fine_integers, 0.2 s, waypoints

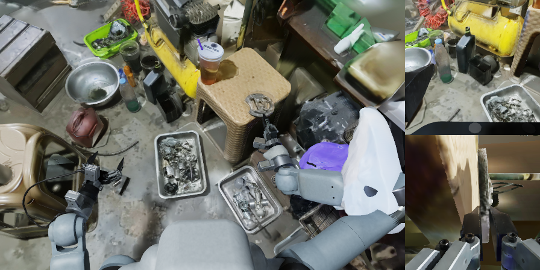R 604 -275 459, 98 16 -9, 9 1 100, 9. L 421 331 521, 93 -25 -27, -26 -97 0, 101. Camera 35 6 1474, 43 -2 -90, -3 -100 1
60366,-27513,45916,11912,13990,12843,950,42064,33119,52135,23631,-3133,17967,10140

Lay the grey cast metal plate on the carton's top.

60278,-27509,47175,11846,13931,12903,0,42064,33119,52135,23631,-3133,17967,10140
